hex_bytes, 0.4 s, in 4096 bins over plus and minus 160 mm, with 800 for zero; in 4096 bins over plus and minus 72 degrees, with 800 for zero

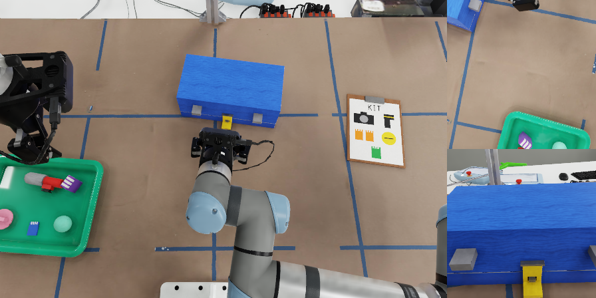R 1 736 312, 11 61 78, 99 0 -14, 88. L -305 488 212, 0 100 0, 17 0 -98, 88. Camera 821, 0 94 35, 100 0 0

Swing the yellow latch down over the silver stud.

done
